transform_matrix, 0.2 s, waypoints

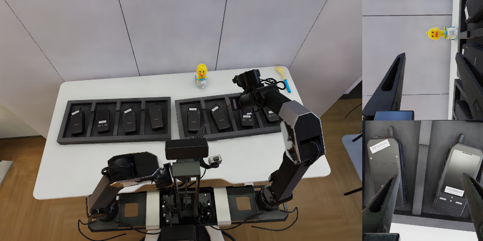R 357 -239 115, 48 10 -87, 18 -98 -1, 70. L 226 -75 135, 89 -46 0, 0 0 -100, 59. Camera -161 11 890, 50 -1 -86, -5 -100 -2
right matrix: 0.860 0.179 0.478 0.357 0.150 -0.984 0.098 -0.239 0.488 -0.012 -0.873 0.115; gripper: 0.070
left matrix: -0.456 -0.002 0.890 0.226 -0.890 0.005 -0.456 -0.075 -0.004 -1.000 -0.004 0.135; gripper: 0.059

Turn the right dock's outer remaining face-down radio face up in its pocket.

right matrix: 0.846 0.214 0.489 0.349 0.185 -0.977 0.108 -0.207 0.500 -0.001 -0.866 0.116; gripper: 0.071
left matrix: -0.457 -0.001 0.890 0.226 -0.889 0.006 -0.457 -0.075 -0.005 -1.000 -0.004 0.135; gripper: 0.060
